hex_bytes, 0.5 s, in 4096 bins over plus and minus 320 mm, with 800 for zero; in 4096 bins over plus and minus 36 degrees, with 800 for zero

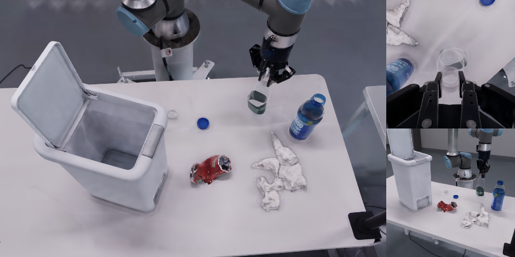R 208 751 568, 0 100 0, -71 0 71, 25. Camera 953, 0 88 48, 100 0 0

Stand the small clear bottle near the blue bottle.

6F87BD820800800800FEA
